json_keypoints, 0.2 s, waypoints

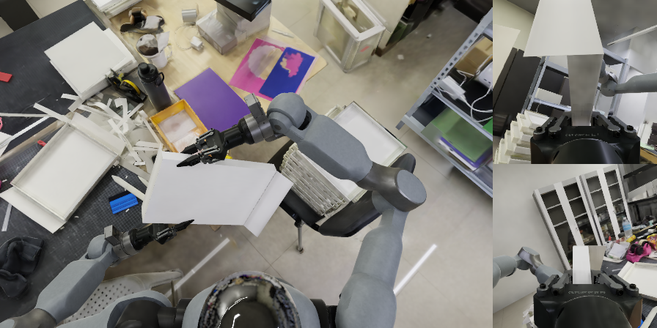R 375 179 463, -35 92 -18, 90 27 -35, 28. L 284 188 235, 33 -92 22, -91 -25 33, 28. Camera 44 -4 1236, 38 2 -92, 1 -100 -2
{"right": {"points": [417.4, 68.8, 483.8, 354.1, 172.7, 470.9, 396.8, 185.7, 454.2]}, "left": {"points": [244.5, 297.7, 209.2, 262.5, 181.6, 243.2, 306.1, 193.6, 227.5]}}

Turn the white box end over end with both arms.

{"right": {"points": [435.3, 122.5, 530.7, 375.1, 213.7, 480.1, 392.9, 219.1, 472.6]}, "left": {"points": [252.9, 249.6, 197.7, 297.2, 154.3, 256.5, 314.9, 160.0, 248.9]}}
